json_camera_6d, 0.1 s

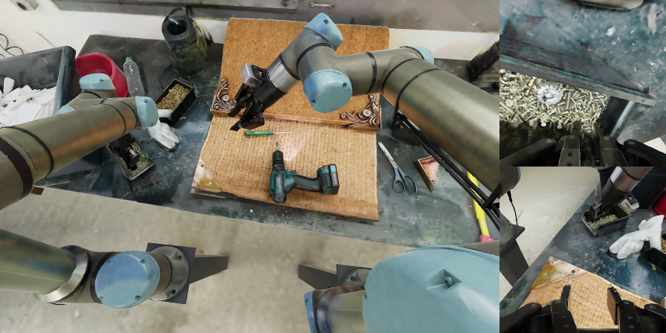R -44 -132 631, -65 43 63, -24 -90 37, 43. L -433 -2 806, -5 73 68, 84 40 -37, 16. Camera 767, -6 -37 -93
{"right": {"position": [-0.044, -0.132, 0.631], "rotation": [-0.723, -0.090, -0.685, -0.239, -0.898, 0.370], "gripper": 0.043}, "left": {"position": [-0.433, -0.002, 0.806], "rotation": [0.544, -0.556, 0.628, 0.838, 0.401, -0.371], "gripper": 0.016}}

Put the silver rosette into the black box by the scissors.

{"right": {"position": [-0.044, -0.131, 0.631], "rotation": [-0.723, -0.090, -0.685, -0.239, -0.898, 0.370], "gripper": 0.043}, "left": {"position": [-0.430, -0.017, 0.758], "rotation": [0.544, -0.558, 0.626, 0.838, 0.403, -0.369], "gripper": 0.016}}
